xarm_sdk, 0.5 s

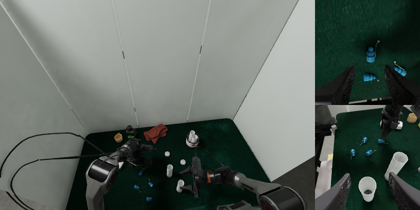R 158 -89 152, 13 85 -51, 99 -16 -1, 63. L 276 150 70, -19 5 -98, -25 -97 0, 50. Camera -80 37 975, 70 -4 -71, -8 -100 -3
right.set_servo_cartesian([158.0, -88.8, 152.3, -178.8, -59.6, 79.8])
right.set_gripper_position(540)
left.set_servo_cartesian([275.6, 150.3, 69.7, -179.9, 11.2, -14.2])
left.set_gripper_position(430)

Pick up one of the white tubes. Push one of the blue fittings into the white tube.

right.set_servo_cartesian([154.6, -83.6, 107.3, -180.3, -60.1, 85.9])
right.set_gripper_position(532)
left.set_servo_cartesian([275.7, 146.1, 36.1, -179.8, 11.6, -14.2])
